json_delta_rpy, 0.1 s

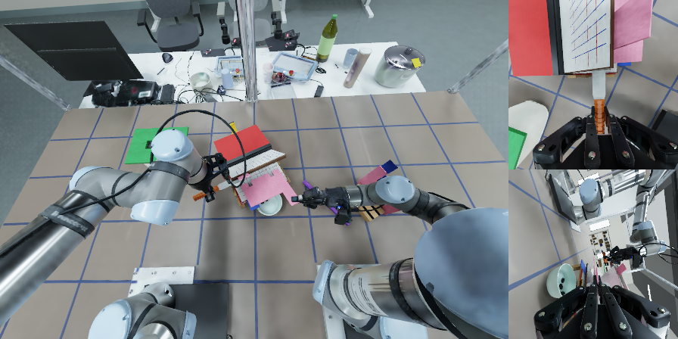R 349 -159 163, 0 99 -11, 24 11 96, 3. L 384 151 197, 0 0 -100, -91 -41 0, 21. Camera 181 -34 810, 42 3 -91, -2 -100 -5

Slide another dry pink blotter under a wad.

{"right": {"position": {"x": 1.2, "y": 0.6, "z": -4.9}, "rotation": {"roll": 0.6, "pitch": -1.2, "yaw": 0.1}, "grip": 0.00}, "left": {"grip": 0.00}}
